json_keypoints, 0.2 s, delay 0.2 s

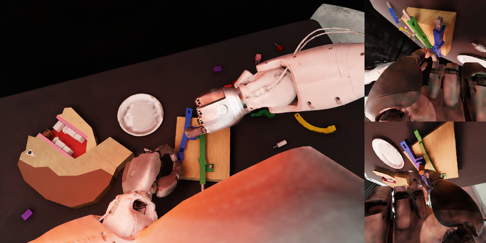R 406 -70 118, 28 29 -92, -19 -92 -35, 30, tips -53 -73 197, -50 -111 198, -28 -77 96, -8 -81 89, 9 -88 81. L 356 7 84, 14 -69 -71, 98 19 0, 0, tips -46 89 187, -45 95 187, -29 79 95, -10 81 92, 9 87 82. Camera 186 62 801, 34 -14 -93, -37 -93 0
{"right": {"points": [372.5, -104.9, 228.4, 410.5, -47.4, 127.0, 401.2, -93.2, 109.8], "thumb": [-53.1, -73.1, 197.3], "index": [-49.7, -111.1, 197.5], "middle": [-28.1, -76.7, 96.2], "ring": [-8.0, -81.2, 89.4], "little": [9.5, -88.5, 80.7]}, "left": {"points": [339.8, 89.6, 169.2, 366.2, 8.5, 84.2, 346.5, 4.7, 84.1], "thumb": [-45.6, 89.0, 187.0], "index": [-45.0, 94.9, 187.1], "middle": [-28.7, 78.7, 95.3], "ring": [-9.7, 80.8, 91.6], "little": [8.8, 87.5, 81.6]}}

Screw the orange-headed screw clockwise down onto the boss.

{"right": {"points": [373.5, -106.0, 226.0, 411.5, -46.6, 125.5, 402.1, -94.4, 107.2], "thumb": [-53.0, -73.4, 197.2], "index": [-49.5, -110.7, 197.4], "middle": [-28.0, -76.6, 96.3]}, "left": {"points": [338.8, 86.3, 148.2, 365.1, 5.4, 63.0, 345.5, 1.4, 63.0]}}
